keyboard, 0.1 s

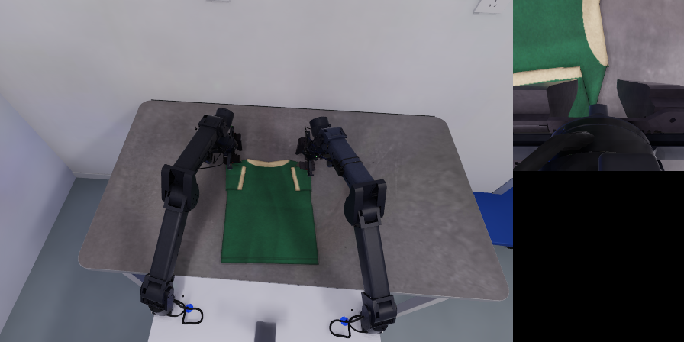R 166 926 671, -37 89 28, 0 -30 95, 46. L -57 924 686, 37 91 18, -3 21 -98, 45. Camera 972, 1 83 55, 100 -1 0

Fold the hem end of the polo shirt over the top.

R> x1
